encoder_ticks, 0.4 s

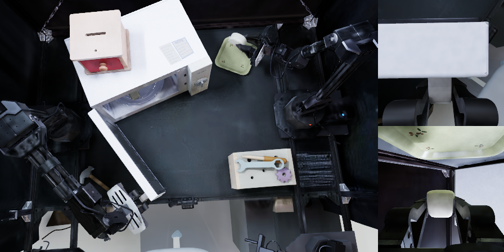R joints -76 9 65 -46 -64 13, 299 -247 94, 55 79 -27, -82 57 1, 30. L joints -52 14 -2 21 77 89, -285 139 167, 20 -29 -94, -83 -56 -1, 17. Camera -239 -10 1010, 21 -1 -98, -6 -100 0
1183,2147,2789,1530,1320,2195,30,1461,2208,2026,2285,2928,3061,17

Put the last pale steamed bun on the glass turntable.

1222,2121,2807,1588,1333,2184,19,1458,2210,2026,2283,2927,3061,0
